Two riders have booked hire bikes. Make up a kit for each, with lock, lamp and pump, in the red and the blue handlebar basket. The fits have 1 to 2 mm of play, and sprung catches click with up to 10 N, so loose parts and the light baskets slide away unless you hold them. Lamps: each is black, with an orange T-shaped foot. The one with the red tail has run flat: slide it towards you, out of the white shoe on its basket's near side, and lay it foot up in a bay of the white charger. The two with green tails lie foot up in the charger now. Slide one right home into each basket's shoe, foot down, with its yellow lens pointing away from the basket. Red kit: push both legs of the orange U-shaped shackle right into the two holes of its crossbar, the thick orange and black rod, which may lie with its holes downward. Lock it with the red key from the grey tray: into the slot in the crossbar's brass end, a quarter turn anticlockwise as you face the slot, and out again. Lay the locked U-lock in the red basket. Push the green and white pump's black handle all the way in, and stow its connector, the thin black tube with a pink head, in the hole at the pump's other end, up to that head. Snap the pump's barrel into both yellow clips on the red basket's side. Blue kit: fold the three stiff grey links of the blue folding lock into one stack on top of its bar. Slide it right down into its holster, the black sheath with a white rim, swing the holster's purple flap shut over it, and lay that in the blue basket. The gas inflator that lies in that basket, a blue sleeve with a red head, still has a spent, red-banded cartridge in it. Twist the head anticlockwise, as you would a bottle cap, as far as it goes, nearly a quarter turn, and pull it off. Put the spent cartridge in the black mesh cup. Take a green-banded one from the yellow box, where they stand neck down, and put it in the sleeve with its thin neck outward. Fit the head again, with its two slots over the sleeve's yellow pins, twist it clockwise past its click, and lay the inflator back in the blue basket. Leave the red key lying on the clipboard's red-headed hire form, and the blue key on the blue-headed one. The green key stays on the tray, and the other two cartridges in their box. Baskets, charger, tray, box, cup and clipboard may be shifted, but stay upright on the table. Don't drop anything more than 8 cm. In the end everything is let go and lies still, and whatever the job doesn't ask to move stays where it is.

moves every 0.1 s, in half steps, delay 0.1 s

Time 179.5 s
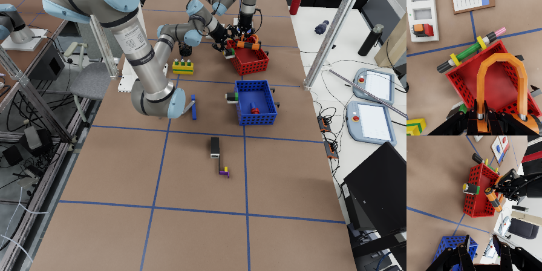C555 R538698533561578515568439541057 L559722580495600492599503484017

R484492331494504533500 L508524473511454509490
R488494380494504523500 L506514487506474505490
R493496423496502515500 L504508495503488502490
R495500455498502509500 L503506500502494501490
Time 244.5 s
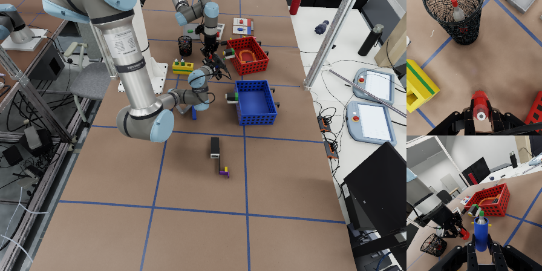C555 R518721530535542584568550447030 L509740571500600500576500565031

R473522614477456446490 L504330495497506500490
R469524629473448438490 L505304494496508499490
R467526638471446434490 L505288494496510499490
R469524632473448435490 L505282491493512499490
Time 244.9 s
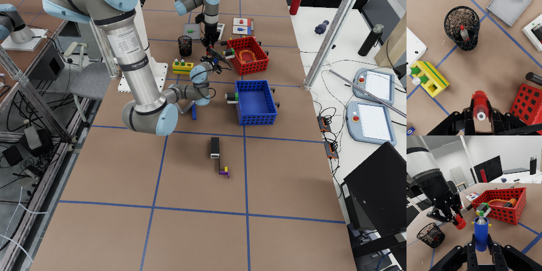C555 R515724544529543586586527457030 L510720571500600499577501563031

R470522624475452439490 L505280491493516499490
R477516589482464455490 L509324479483536499490
R484512559487476472490 L513366467474556500490
R491508534492486484490 L516426461470564499490
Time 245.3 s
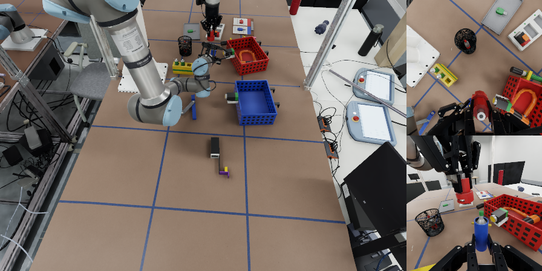C555 R512726558523545586596502474030 L511695568499600493585504552031

R495506516496494492490 L515470458469564501490
R497504508 L511510463477548500490
R498502503 L508542473484532500490
L505542484491518498490
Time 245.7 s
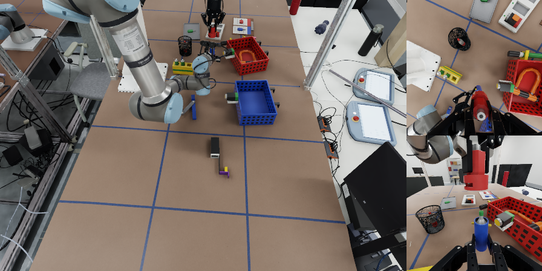C555 R512727559522546586597499476030 L512694564496598483594509532031

L503532490496508499490
L499520494
L500510497
L500506497
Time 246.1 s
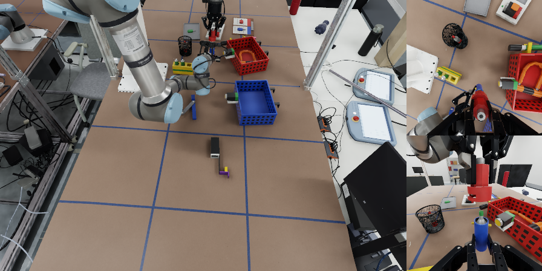C555 R512727559522546586597498476030 L512697563496598482595509529031

hold
hold
hold
hold
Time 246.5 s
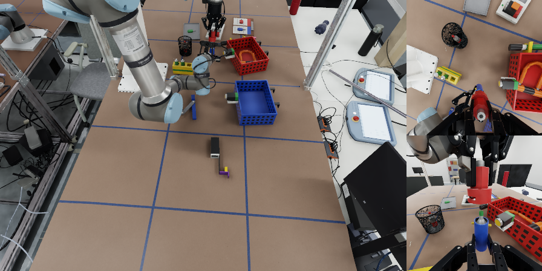C555 R512727559522546586597499475030 L512698563496598482595509529031

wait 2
L501506498
L502514494
L502516494
L503522492
L505524491498502499490
L505522491
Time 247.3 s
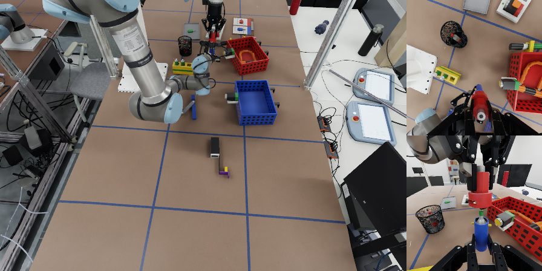C555 R512727559522546586597499475030 L513700562496598482595509529031

L502524491
L501526493
L499526494
L499528494
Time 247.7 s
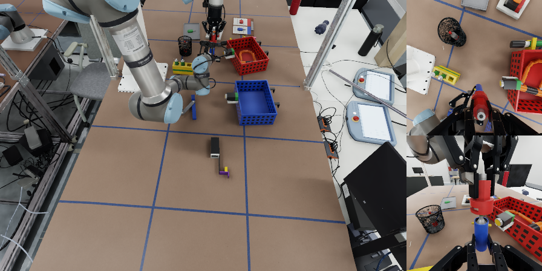C555 R512727559522546586597499475030 L513703561497598481595509528031

L499528494
L500526497
L500524497
L500524497
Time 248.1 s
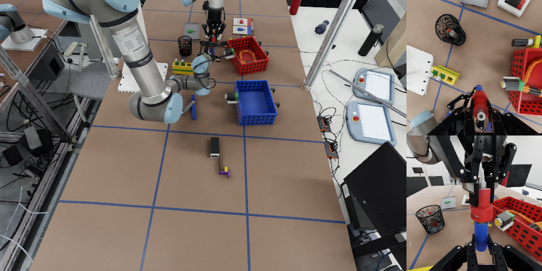C555 R512727559522546586597499475030 L513706560497598481595509528031

L500522497
L500524497
L498524496
L498524496
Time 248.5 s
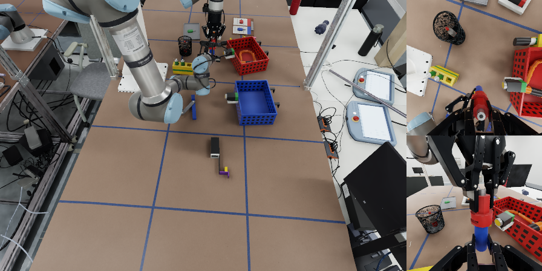C555 R512727559522546586597499475030 L513709560497598481595509528031

L498524496
L498524496
L500518497
L501514498
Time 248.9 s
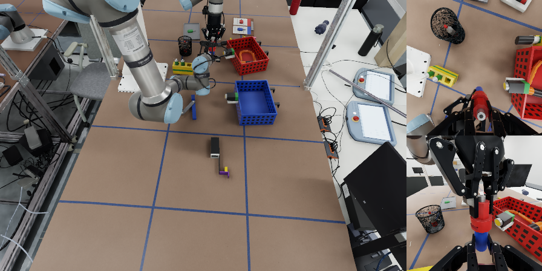C555 R512727559522546586597499475030 L513711559497598481595509528031

L500508500
L500504500
hold
hold
